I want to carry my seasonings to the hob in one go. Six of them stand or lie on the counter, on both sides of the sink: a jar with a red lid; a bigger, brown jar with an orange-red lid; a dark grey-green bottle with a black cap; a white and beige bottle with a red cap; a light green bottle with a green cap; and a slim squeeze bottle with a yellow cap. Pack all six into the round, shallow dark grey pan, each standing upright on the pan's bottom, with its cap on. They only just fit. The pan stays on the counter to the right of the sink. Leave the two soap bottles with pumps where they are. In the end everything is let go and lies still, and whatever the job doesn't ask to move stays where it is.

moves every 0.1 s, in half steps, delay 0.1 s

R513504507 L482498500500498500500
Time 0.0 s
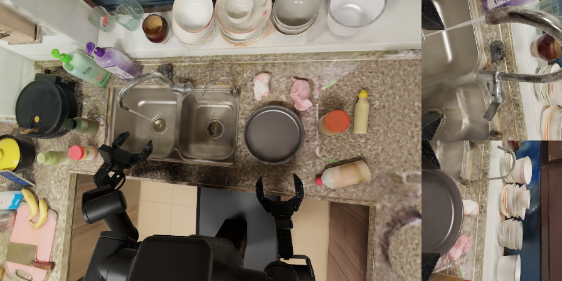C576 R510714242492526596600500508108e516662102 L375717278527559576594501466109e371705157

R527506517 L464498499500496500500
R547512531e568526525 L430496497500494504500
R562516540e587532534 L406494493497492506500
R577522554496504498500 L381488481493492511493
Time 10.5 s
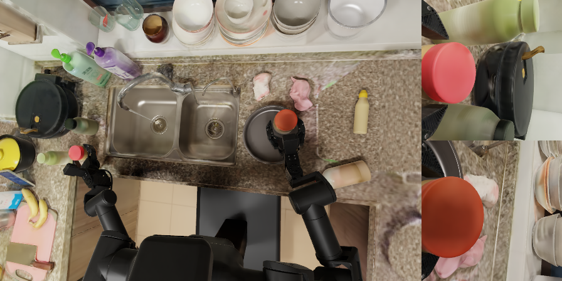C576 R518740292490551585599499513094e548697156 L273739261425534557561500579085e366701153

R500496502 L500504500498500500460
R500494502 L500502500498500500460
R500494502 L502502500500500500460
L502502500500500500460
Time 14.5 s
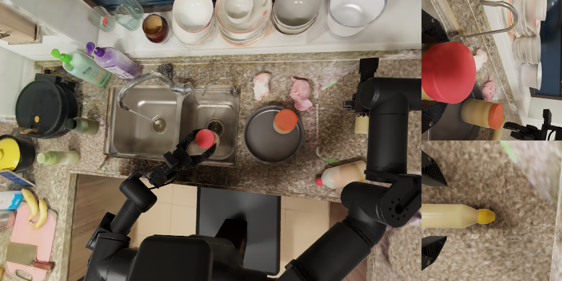C576 R589738296529596506595472489072e557653226 L452717272572536559564499423072e352698170

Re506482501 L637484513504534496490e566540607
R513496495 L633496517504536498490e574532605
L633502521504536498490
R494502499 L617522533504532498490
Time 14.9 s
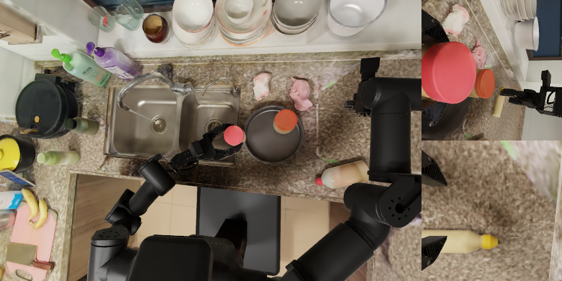C576 R590738296530595506595471488072e558651226 L480718274585535539542499409072e365706191

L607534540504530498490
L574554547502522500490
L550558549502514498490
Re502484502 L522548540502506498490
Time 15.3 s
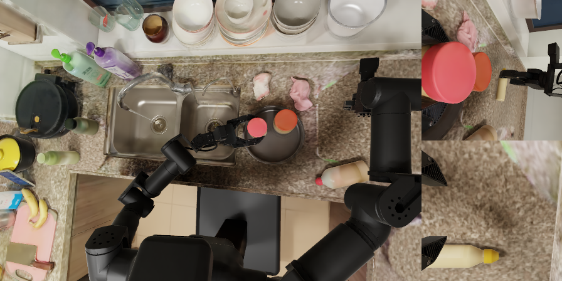C576 R590738296529596506595472488072e558650226 L499727281591534522524499403072e378706208

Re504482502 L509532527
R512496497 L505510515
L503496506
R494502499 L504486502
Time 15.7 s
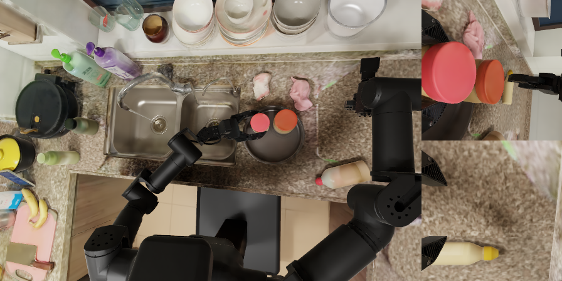C576 R590738296530595506595471488072e558649226 L500735285592534521522499403072e382705211

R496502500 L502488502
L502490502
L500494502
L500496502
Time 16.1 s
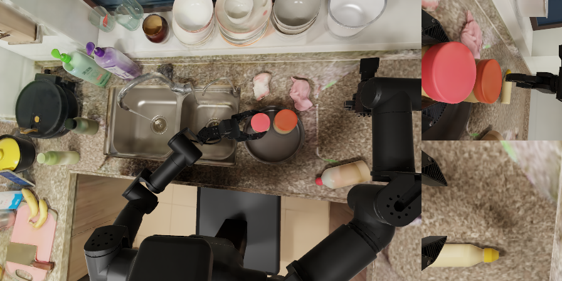C576 R590738296529595506595472488072e558648226 L501734286592533521522500402072e382705211

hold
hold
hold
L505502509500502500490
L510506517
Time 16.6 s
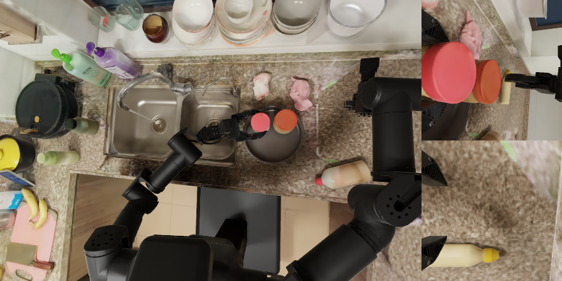C576 R590738296529596506595472488072e558648226 L501733286592533520522500402072e383705212

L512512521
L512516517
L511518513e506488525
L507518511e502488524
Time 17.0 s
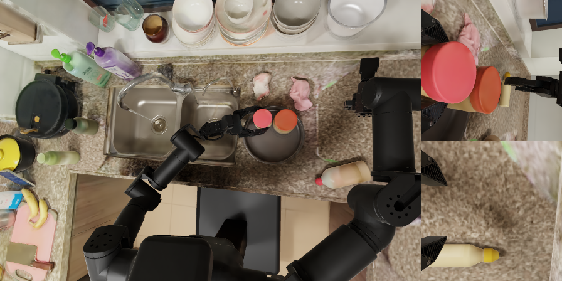C576 R590738296529596506595472488072e558648226 L504735290592532520521500402072e386704214

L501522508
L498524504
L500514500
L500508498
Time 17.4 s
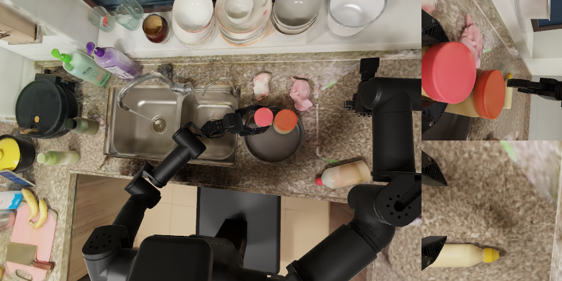C576 R590738296529596506595472488072e558648226 L504738291592533520521500402072e386703217

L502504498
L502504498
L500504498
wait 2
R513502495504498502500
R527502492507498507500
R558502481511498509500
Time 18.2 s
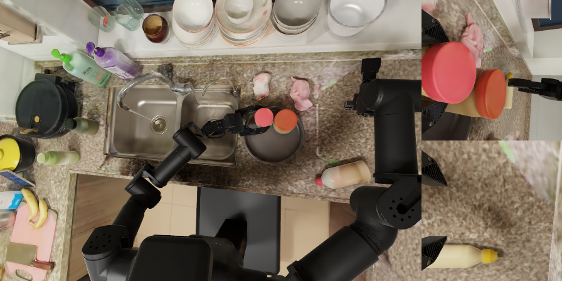C576 R591738296527596509596474488072e561648224 L504738291592533520521500402072e386703217

R573502477517498512500
R589504468519498514500 L500502500498500500504e489490515
R592508466519496516500 Le488488517
R576528479515498511500 L496502502502502502515
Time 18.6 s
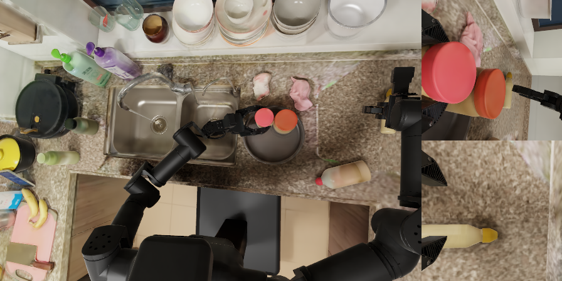C576 R606738293516596522598487488072e569647213 L505738291592533520521499402072e385702218

R561550490511498509500 L498502502500500500515
R532564501504498504500 L490498499498500500512
R516564505 L482498496498500500505
R495550514498500500487 L463492492
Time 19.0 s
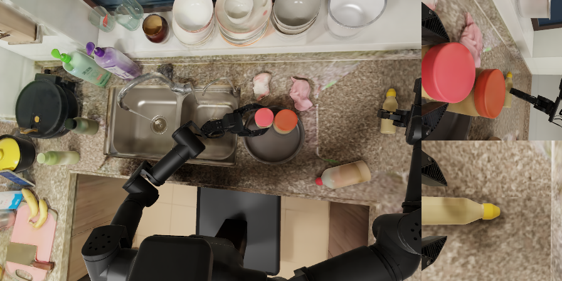C576 R617747292510595530599493488072e570650211 L503737291593533519521500402085e383702218

R499536506498500500487 L445486489498498502500
R502520502500500500460 L442490493500492502500
R498512500498500500460 L450494495500488500500
R498506500498500500460 L473502491498494500500
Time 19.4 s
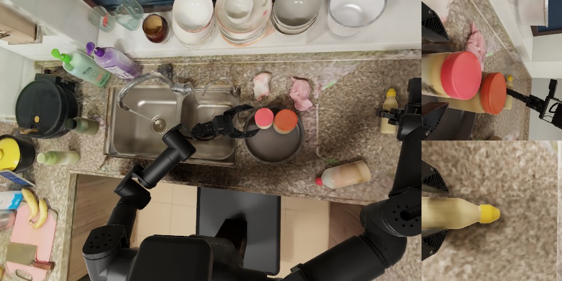C576 R617753293510595529599493488048e565654216 L494734290592533523524500403086e375702215

R498504502500500500460 L490504495
R496502502500498500460
R496502500500498500460
R496502500
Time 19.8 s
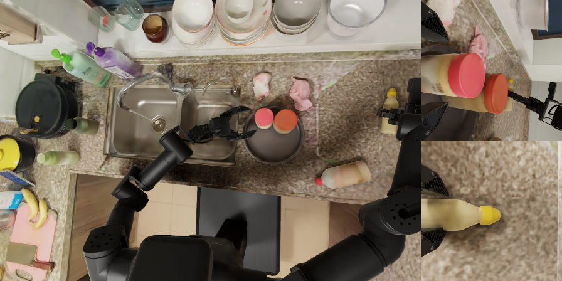C576 R617753294510595529599493488044e565654217 L491734289591533524526500403086e373702213

hold
hold
hold
hold
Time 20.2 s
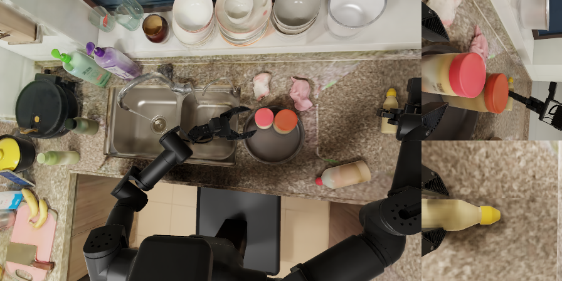C576 R617753294510595529599493488044e566654216 L491735289591533524526500403086e372702213

R496486498 L482500500500494500500
R494470497 L464498499500488500500
R480466494 L430498495498478500510
R465466493 L406494493498470500510
R434480480 L382496491500462502520
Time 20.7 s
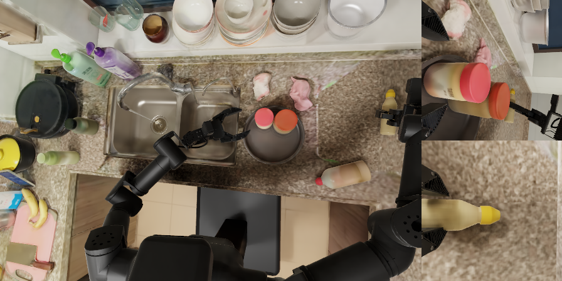C576 R613749292510595528599493488044e570651211 L481734289588533535538500407090e365701206

R414490470502496500490 L370494490500458502516
R397494460 L365498487498456500511e444486388
R394494458 L365500487498456500505e456484387
R405496465500496500490 L363502487498454500500
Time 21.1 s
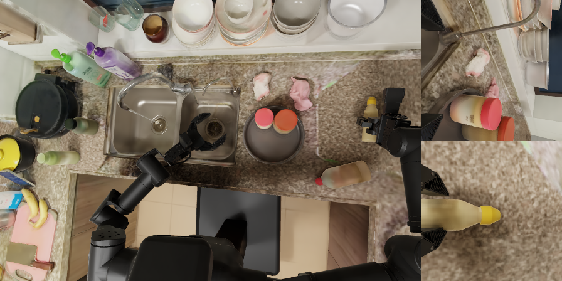C576 R595748285510595529599493489044e576648198 L455733289572534561564500424108e352699187

R418498470 L362498491498454500500
R446508481 L364500491498454500500
R465522489 L362502491500454502500
R486526495 L362502491500456502500e506480412
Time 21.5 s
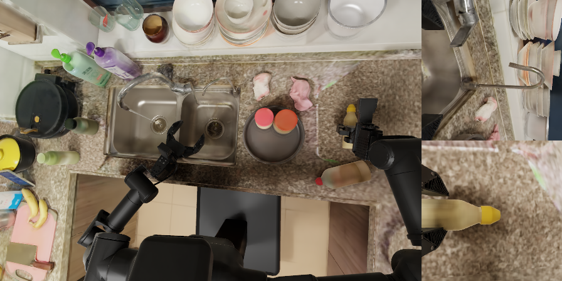C576 R580749279510595529599493490044e579647192 L426732288547534582587500450109e346693169

R496526498 L362502493498454500500e520488416
R500512504502498500517e498514498 L358502495500452498500
R502502502502498500517e498510496 L362500493500454500500
R502500504492500501515 L360504493498454500500
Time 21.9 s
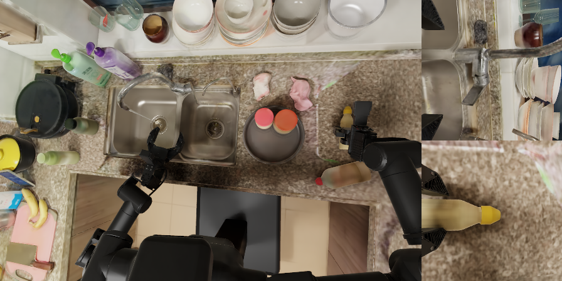C576 R579753278509595529599493491049e578650193 L397732287518534592598500481109e348690154

R501500510482502500507 L362500495500454500500e543508454
R499494528474504502500 L360500497500454500500e550516463
R501494534465504505500 L358502495500454500500
R498492538472502503500 L356500494500456500500
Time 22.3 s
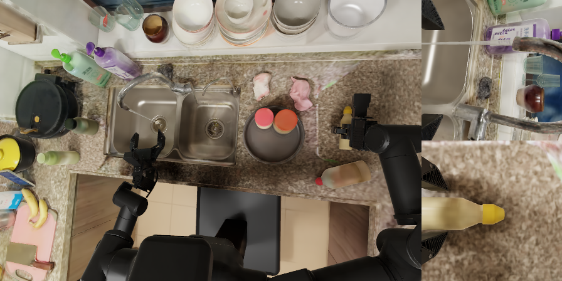C576 R579755278508599511599493491060e573653204 L369732286487534593599500514109e355691146

R497490532480502502500 L358500495500458500500
R500492516490502501460 L372496496502464500500
R503492510498502498460 L386496495502468500500e529524509
R506496503500502498460 L412498496500476500500e523520510
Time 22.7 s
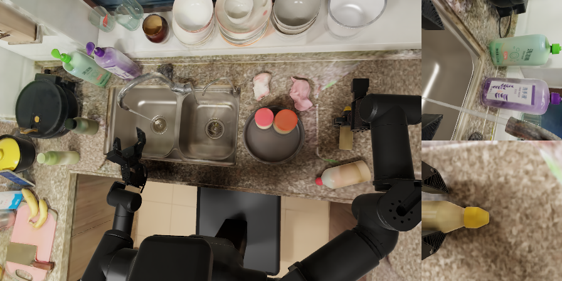C576 R579754282507600498599493491048e562654221 L342733285462534586591500541109e360694146

R502498502500500500460 L436498498500482500500
R500498504500500500460 L466498499500492500500
R500498504500500498460 L488500499
R500498502e502490500
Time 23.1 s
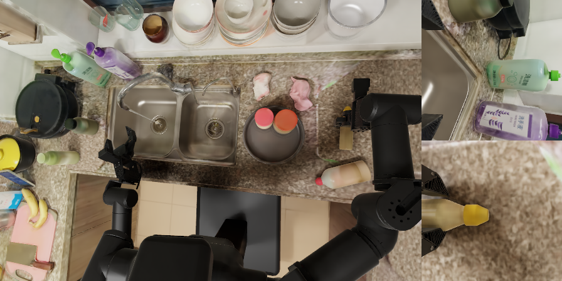C576 R579754282507600498599493491044e562654221 L332732285453534582587500550109e362697148

Re504490500
R508498499
R504498500
hold
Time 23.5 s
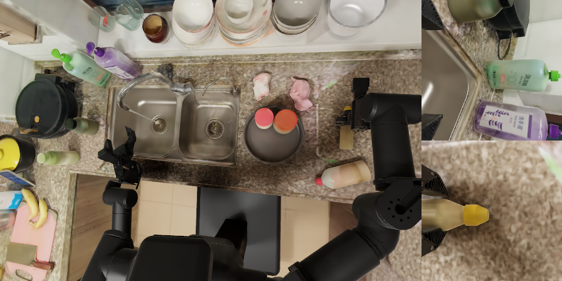C576 R579754283508600498599492491044e562653221 L331732285453534582587500550109e362697148

hold
hold
hold
hold
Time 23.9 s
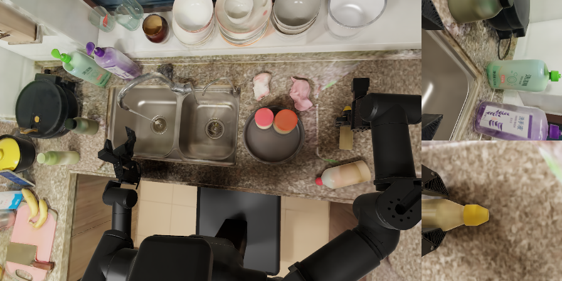C576 R579754282507600498599493491044e562653221 L331732285453534582587500550109e362697148

hold
hold
R498486502 L486500499500496500500
R498470502502500500490 L472500497500492500500
R481460512514498497490 L446496497502486500500
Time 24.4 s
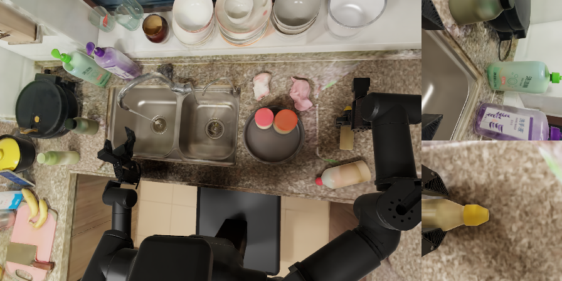C576 R579752282508600498599492491044e563652219 L330733285452535581586500551109e362697148

R466458519527498492490 L428496497502484500500
R448458515537496489490 L404494497500480500500
R441458512541494488490 L390492498500478502500
R431456506545492488490 L384488499502480502500
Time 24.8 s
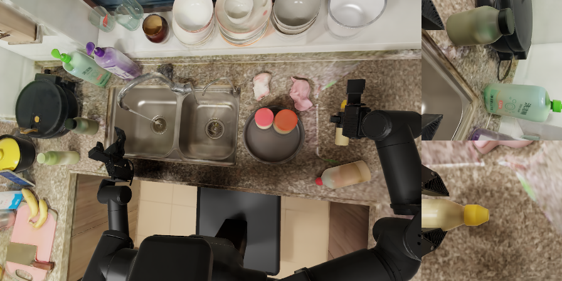C576 R572743287515597521599487489044e573650205 L314733283443535574579499561109e361698152

R428454501547490488490 L386490497502484500500
R423450485545490488490 L402490499502488502500
R418446474545490488490 L416490498500490502500
R413444448543492492490 L444494501
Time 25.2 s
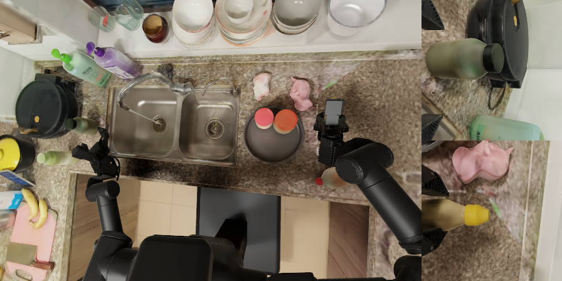C576 R559731289523581554597481488044e580646187 L293732282435535568572499569109e358699157

R406444427541494496490 L460492502e496504516
R403454417536500499490 L482496502e503506508
R398468412530504503490 L492496501
R389488423531508507490
